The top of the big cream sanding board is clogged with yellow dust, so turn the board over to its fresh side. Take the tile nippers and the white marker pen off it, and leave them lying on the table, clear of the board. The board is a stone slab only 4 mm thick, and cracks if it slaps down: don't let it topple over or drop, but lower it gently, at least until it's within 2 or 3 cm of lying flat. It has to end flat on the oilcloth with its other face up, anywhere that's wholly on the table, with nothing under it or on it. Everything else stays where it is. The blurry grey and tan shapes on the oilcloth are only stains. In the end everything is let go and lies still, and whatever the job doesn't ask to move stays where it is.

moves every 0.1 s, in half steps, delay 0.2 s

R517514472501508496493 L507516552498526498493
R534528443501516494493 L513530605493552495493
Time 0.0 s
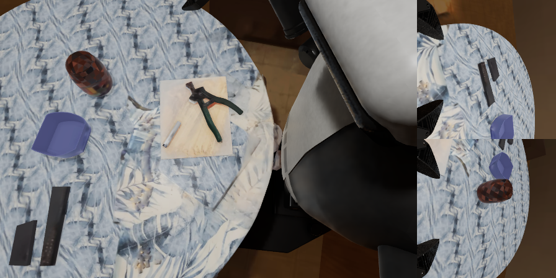C575 R472648394423559474471504596092e571639348 L453645200423559525534505594092e573634198

R543534423501518494487 L521544626490562492486
R545536427501518492490e633470471 L522544628491564494489
R551538422502516489487 L521544626493564493486
R553538421502516489490 L521544626492564491490
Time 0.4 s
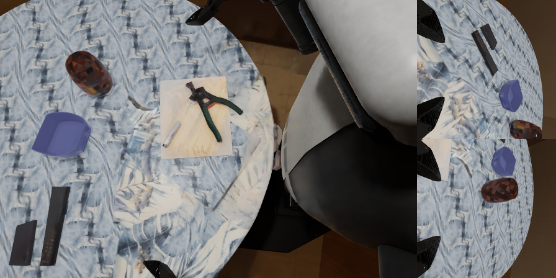C575 R479654383423562486485504599081e584636339 L455651223440562550568508573080e570631190

R550538420500516490487 L517540627491564494487
R551538422500516490490 L517538627491564496490
R551536422500516490487 L519538627491564496486
R551538422500516490491 L519538625491564494490
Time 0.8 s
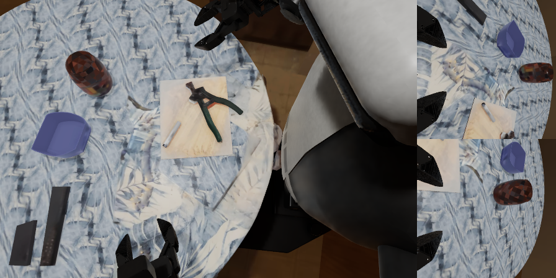C575 R488661369425567498500503600067e607626336 L459659249470568567594508534066e555628180

R549536422501516492487 L517538625491564494486
R550538420498518490491 L515538623491562496490
R550540418498518490487 L517538625491562496486
R546540416499516492490 L517540627491564496490
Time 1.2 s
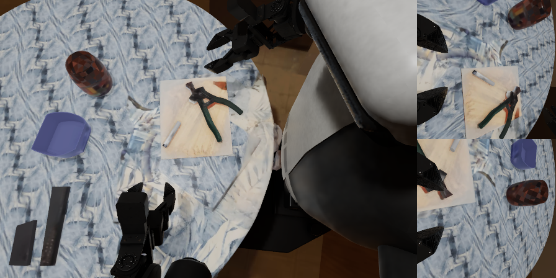C575 R497668356430571510514500599054e621613332 L463667274504573569599504489052e531627184

R543548423497512492491e531454500 L514542619493550497490
R540552430495506493495e521466516 L510548608495534497494
R534556441 L514554597498518498500
R531556448 L512556589
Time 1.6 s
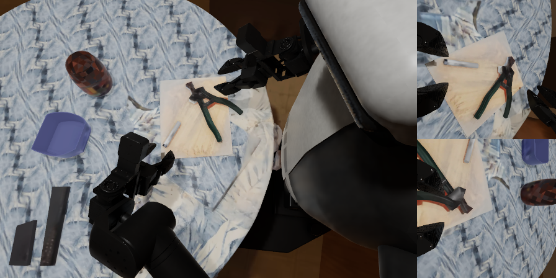C575 R505677341434573517524500597043e628603331 L467677300530575559589501454039e513627202

R521536470e506492521 L509534551
R512514486e502498522 L505510515
L496500499
hold
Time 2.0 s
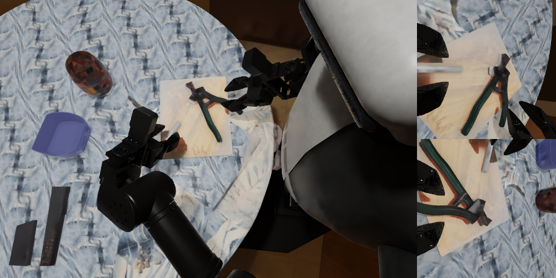C575 R509683336435574516524500597043e629602333 L469683309531575558588500453039e510628211

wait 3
R485532507 L504532513
R474564513 L511564528
R482556513e476538535 L518558521
R493532507e486518545 L516538507
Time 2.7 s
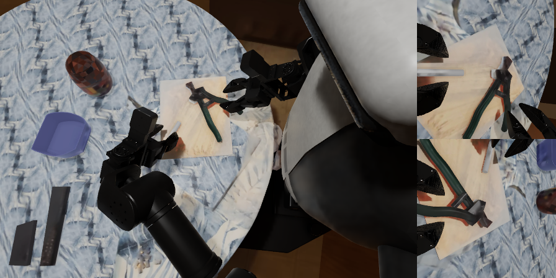C575 R506689336435574515523501597043e627604336 L468689311530575559588502453039e510628213

R498514502502498502460 L504516501500500498462
R502506498500498500460 L505506503500500498462e493494497
R502502500500498500467 L505500503500500498472e493494495
R500502500500500500480 L502502498498500500488
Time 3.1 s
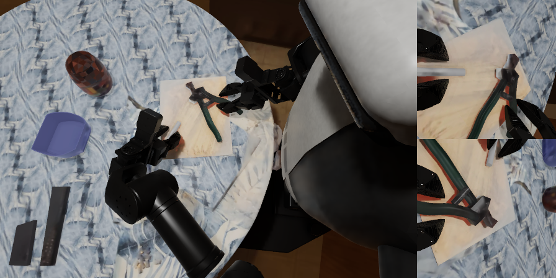C575 R505693337434574516524500597021e625608340 L470693313531575559588500453013e511629215

R500502500500500500479 L502500500500500500488
R502502502500500500479 L504500501500500500488
R502484502 L504484501
R502466500 L502466500
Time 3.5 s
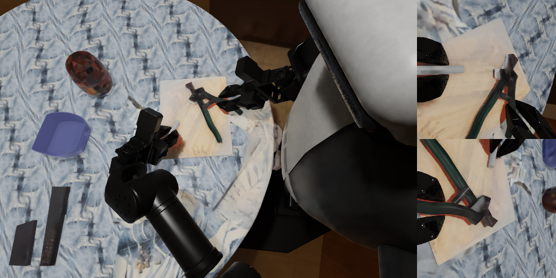C575 R505693337434574515523500597021e625607341 L469693313531575558588500453013e510628214

R501444518e509478539 L488448488
R501434538e512468557 L469440477
R500458533 L472460483
R498482513 L487484494
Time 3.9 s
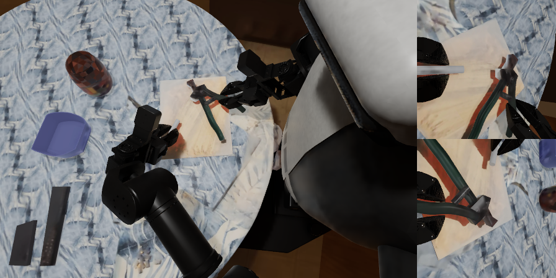C575 R507684341435574515523501597021e626604344 L467684310531575558588500453013e509627212

R498494500 Le493494495
R496494501
R496494501
R494492501
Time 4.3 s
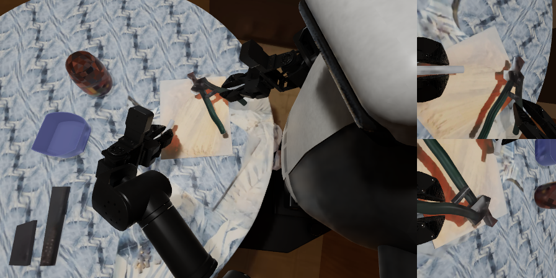C575 R507683341435574515523500597021e627603347 L467683309531575558588500453013e508626211

R496494501
R498496502
R498498502
hold
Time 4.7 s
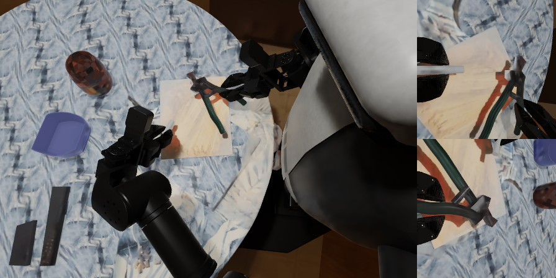C575 R507683341434574515523500597021e627603347 L466683310531575558588500453013e507626211

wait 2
R483502552 L476502492500488500490
R468502603 L452504484500474500490
R457498644506502501490 L443504480500466500490
R457498642e464526559 L445504480500466500490
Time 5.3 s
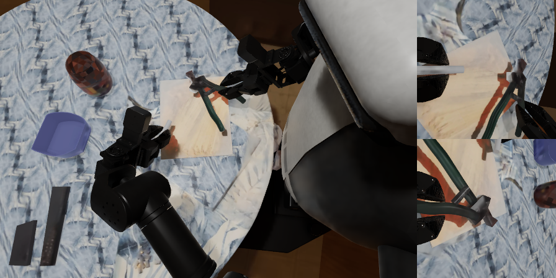C575 R504683350435574514523502597021e625604351 L461683308525575561592500461013e508626210

R457498640e461522564 L446502482502468500490
R459500640 L443502480502466498490
R461502641 L446504482500466498490
R459500640 L448504485500468500490
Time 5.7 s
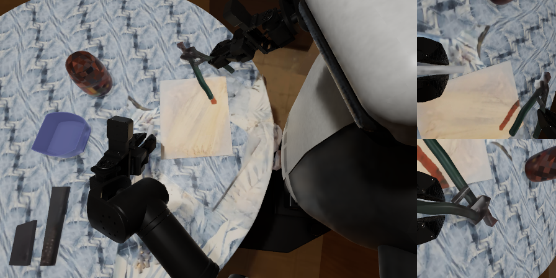C575 R496684376435574514522501597021e618609361 L449684304510575565599500485013e510628210

R458500638 L457514490502472500490
R460498637e444518549 L468524490502476500490e504502501
R469530609e449522532 L482538493502488498490e500500498
R476558582 L493546493
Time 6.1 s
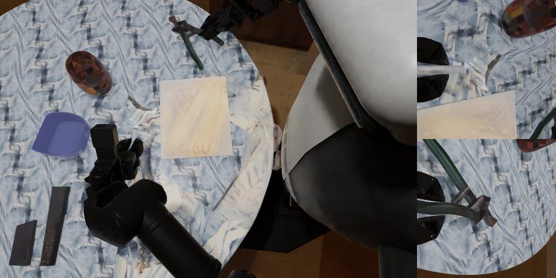C575 R487685406434574515523500597021e607613372 L440687301495575566600500507013e511629211

R492558532 L497538496
R499536508 L502526502
R498512498 L502512502
R500506500 L504506501
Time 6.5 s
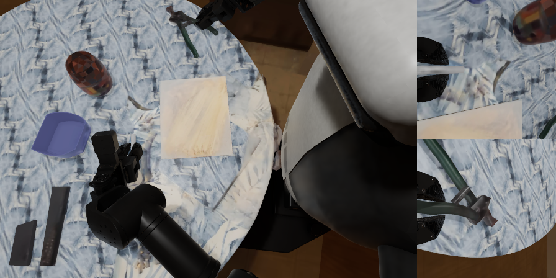C575 R485693412435574516523500597021e602615375 L438693300495575566600500507013e511629211

L503502504
L503502504
L503502504
L502502502
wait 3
R502502500500500500521 L502502502500500500524
R502502500500500500521 L502500502500500500524
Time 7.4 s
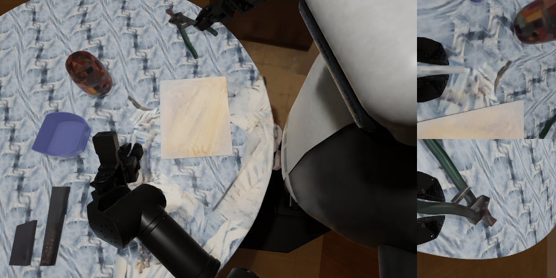C575 R485693413434574516523500597022e602615375 L439694301495575566600500507014e511629211

R502502500500500500519 L500500500500500500521
R504502499500500498509 L500500500500500500509
R504502499
hold
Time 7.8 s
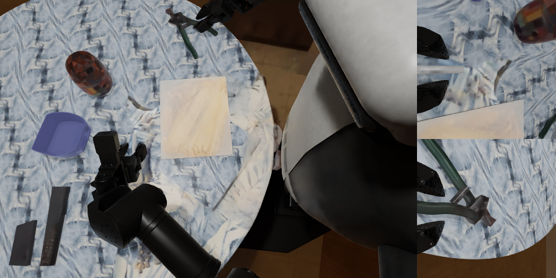C575 R485693413434574516523500597041e602615375 L439694301496575566600500507036e511629212

hold
hold
R521460492 L500460500
R541422482498500502500 L500420500
R569436455484506511500 L507428515
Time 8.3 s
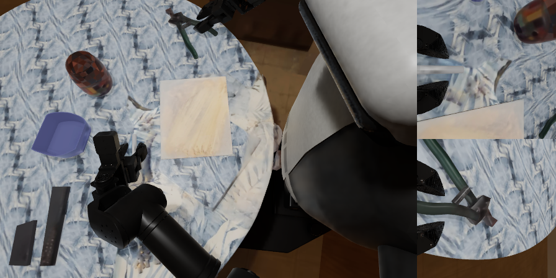C575 R487691411435575515523500597041e605614373 L440692301496575566600499507036e511629211

R596470425467510518500 L515460528
R614498412461514517500e594464379 L529482535
R614502414462514517500e580452384 L534484541
R610504411463512519500 L532486541
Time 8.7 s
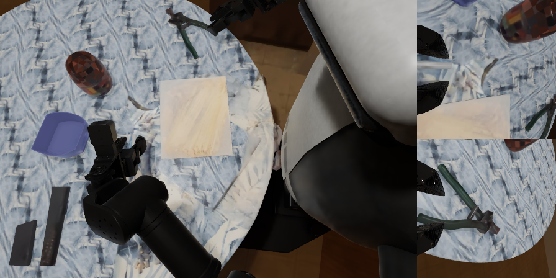C575 R505681395425566504527526593041e621605356 L443681306495575566600500507036e511629212

R613508408462512517500 L534490541e498500511
R615512406460514515500 L534496541504498497500e505504507
R613510406460512515500e534426443 L531498537508496497500
R611508406460512515500e531418480 L529504537515492495508
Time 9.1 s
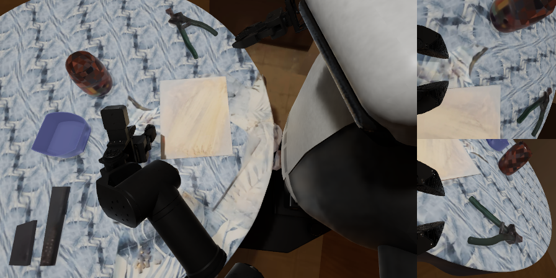C575 R523680379417555494528550582041e631596340 L449680313495574567600499508036e513630214

R616512401460512515500 L531510535521490490508
R616514399458512516500 L530514533523490490511e539520501
R612514402458512516500e507468493 L528516531523488490508e538518497
R602522400459512518500e500498498 L525524524521488490510
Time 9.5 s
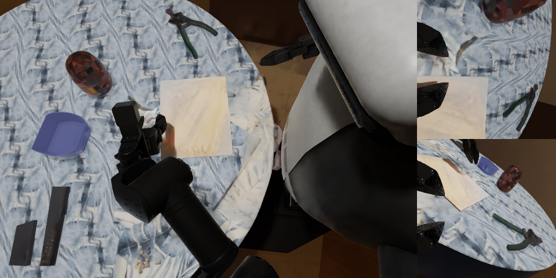C575 R544680360409539488524575562041e636585332 L455681321495565576599493513044e520634216

R594534391455510519500 L522528522520488488507
R558544406449512522500 L520546519515492491506
R527552428447516524500 L513562514507496495500e508502501
R503562438448516528500e448618518 L507552505e493496493
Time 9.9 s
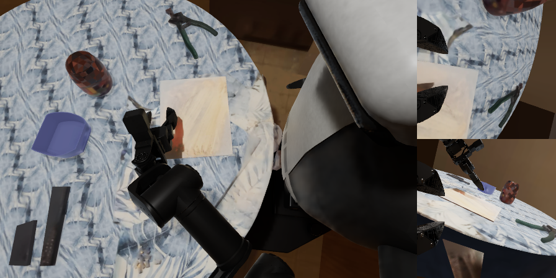C575 R562684341403521486515593532041e633590331 L460686327493554584597485518053e526637217

R493570438448516528500e424634520 L502534498
R490548457470506516500 L495512497
R490520481491500504500 L498504498
hold
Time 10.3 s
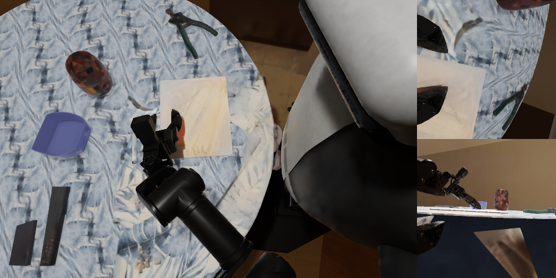C575 R562695330400500493500600501041e625608332 L461694327493554584597483519055e527637217

L496498501
L496498499
L496498499
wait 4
L508504501
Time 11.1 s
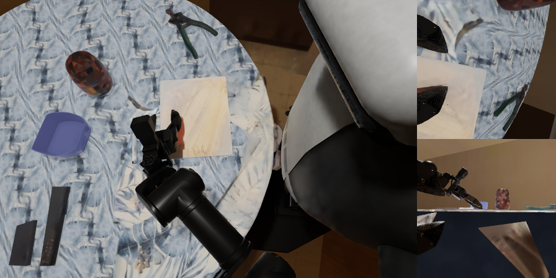C575 R562695330400500493500600500041e623610332 L461694328493554584597483519055e527637217

L514508499
L522508500
L524506500e503500481
L533504502e504500475
L541504501
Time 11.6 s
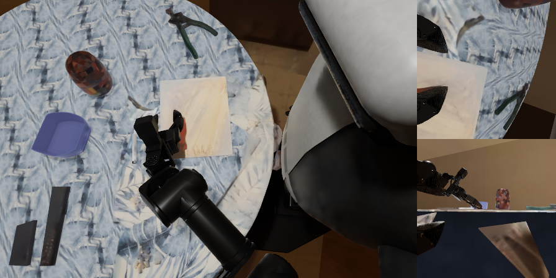C575 R562695330400500493500600500041e623610332 L464694328493553584597483519055e528637216

L551502503
L558504504
L558506504
L558506504
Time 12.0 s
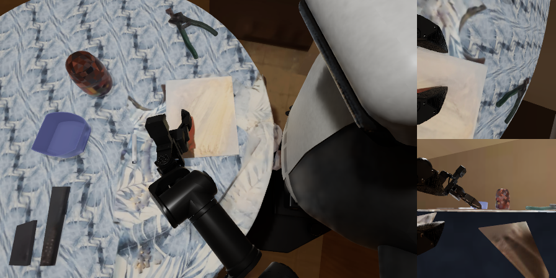C575 R562695330400500493500600500041e623610332 L471694328492553584597484519055e531638212

L560504503e522502478
L560504503e520500476
L560504503
L562504503
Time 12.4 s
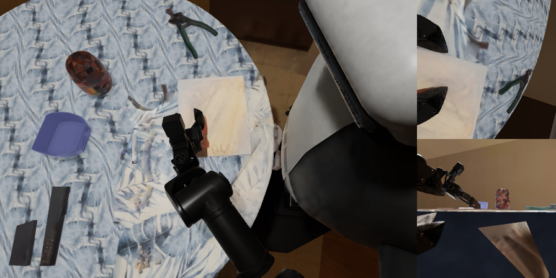C575 R562695330400500493500600500041e623610332 L482694329492553584597484519055e537639208

L562504503
L560504503
L558504504
L560504503
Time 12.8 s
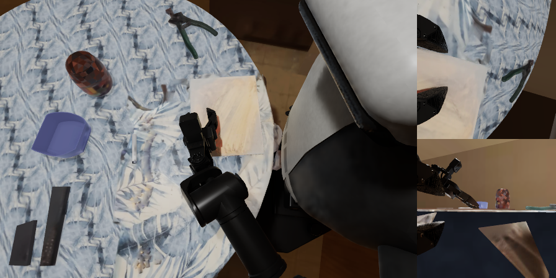C575 R562695330400500493500600500041e623610332 L492694330492553584597484519055e543639206

L560504503
L560504503
L559504501
L559504501
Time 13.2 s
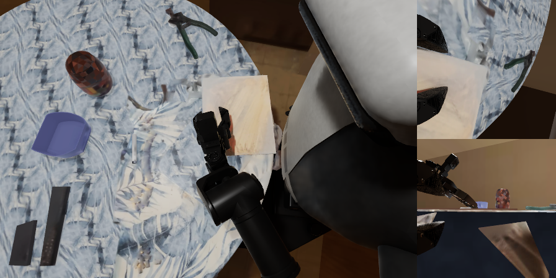C575 R562695330400500493500600500041e623610332 L502694331492553584597484519055e548639204

L553504502
L543504502
L520500500
L504496499
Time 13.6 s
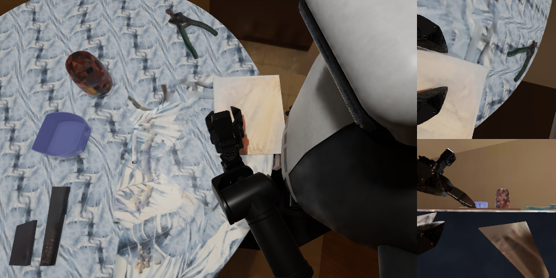C575 R562695330400500493500600500041e623610332 L510694331493553584597484519055e552639203

L457482490
L417468483
L394458444
L407454413
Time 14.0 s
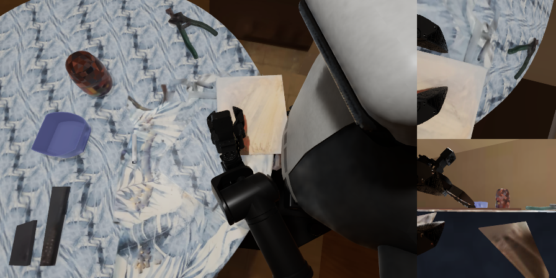C575 R562695330400500493500600500041e623610332 L502690328494553584597482518055e549638199

L417458389
L420456387
L422458384
L424458384
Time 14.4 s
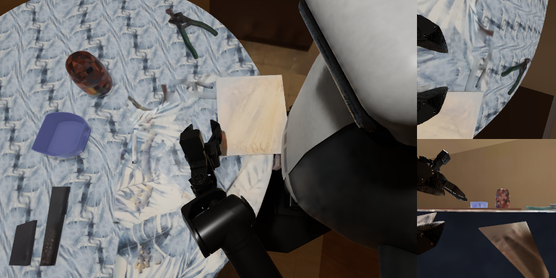C575 R562695330400500493500600500041e623610332 L488683310494553584597482518055e543634191

L450472430
L479492473
hold
hold
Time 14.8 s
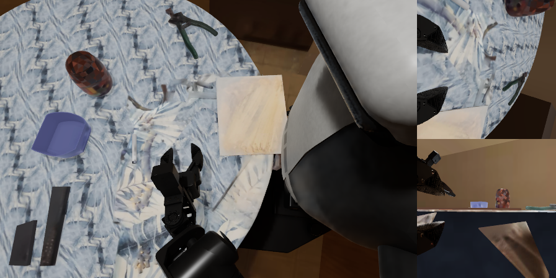C575 R562695330400500493500600500041e623610332 L478677296493554584597483519055e541629181

hold
R466500492500504500488
R432500484500506500488
R438494485500504502491
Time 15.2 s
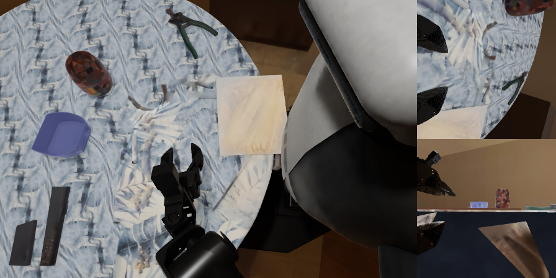C575 R561696330400501493501600500040e623610332 L479677296493554584597483519055e541629181

R464494494e502498520
R486498501500500500469e502498524
R497498492498496500469
R497500494500500500478
